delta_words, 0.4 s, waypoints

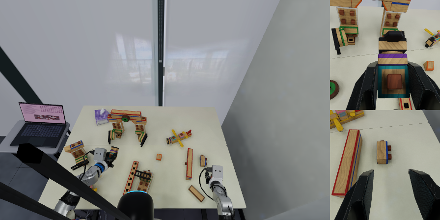R 270 849 341, 9 55 83, 99 0 -11, 41. L -257 781 408, 28 40 87, 96 -17 -23, 31. Camera 1000, 2 73 68, 100 -2 0

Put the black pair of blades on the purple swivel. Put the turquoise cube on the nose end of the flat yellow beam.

R right 0 cw 1 open 1 L left 109 down 53 near 14 tipnear 12 ccw 24 tipleft 7 close 31
